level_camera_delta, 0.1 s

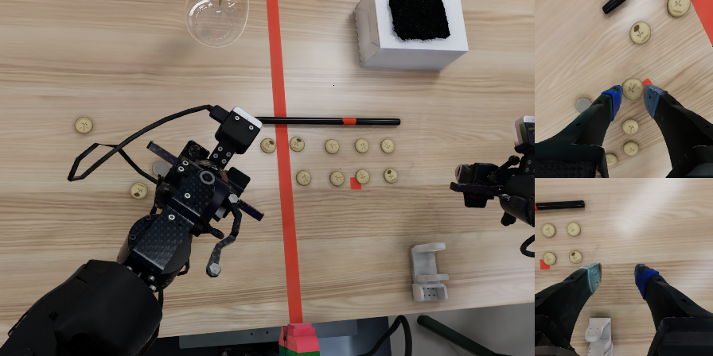R 452 608 166, 0 87 50, 100 0 0, 33. L 76 665 158, 20 91 35, 86 2 -51, 24. Camera 701, 22 95 22, 97 -23 0

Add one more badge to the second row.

R500500500500500500500 L540500496500498498489
